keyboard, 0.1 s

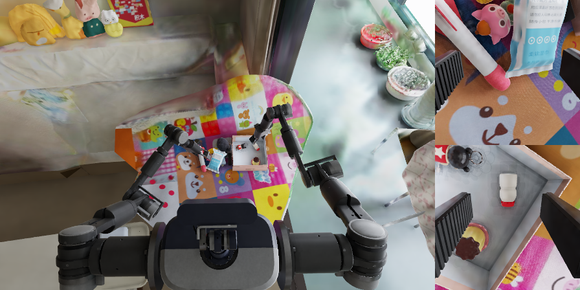R 198 1302 760, -4 98 17, 86 -5 51, 56. L -106 1311 666, 39 92 8, 85 -32 -42, 74. Camera 1417, -2 87 49, 100 2 0

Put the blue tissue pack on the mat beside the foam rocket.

R> z2 L> d9 f7 s6 e1 l1
